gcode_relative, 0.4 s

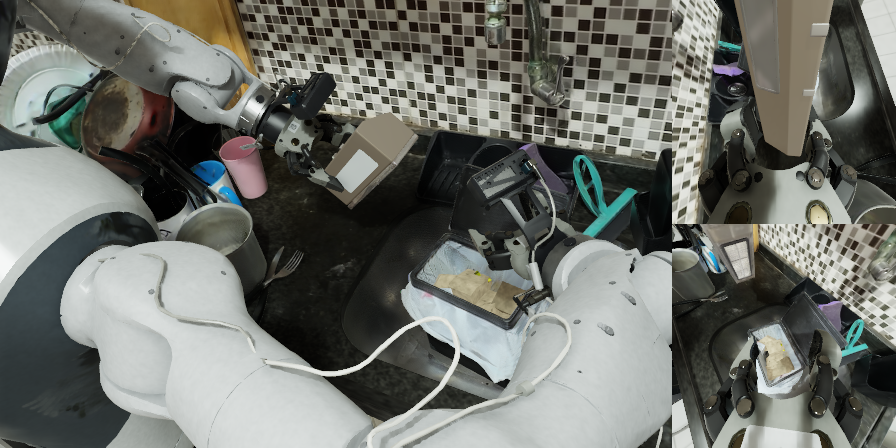R 371 -393 181, 57 76 -32, 82 -57 12, 71. L 402 -150 184, 10 -83 -55, -98 2 -21, 61. Camera -140 -598 731, 54 50 -68, 51 -83 -21

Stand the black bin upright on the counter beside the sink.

T1 G91 G1 X-7.8 Y-23.1 Z-11.8 A-2.7 B7.5 C-13.3 S62.0
T2 G91 G1 X0.8 Y44.4 Z-21.0 A15.3 B2.4 C5.7 S21.7
